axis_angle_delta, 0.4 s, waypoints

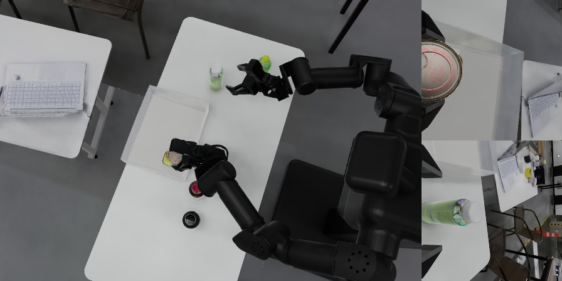R 531 -309 170, 86 -14 -50, -16 -99 -1, 88. L 635 44 109, 66 9 -75, 14 -99 0, 75. Camera 410 282 1540, 8 -23 -97, -94 -33 0

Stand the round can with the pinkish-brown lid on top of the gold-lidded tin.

right gripper: 8.8
left position: 1.1 0.6 -2.1; rotation: 0.08 -0.01 1.00 2.5; gripper: 3.4
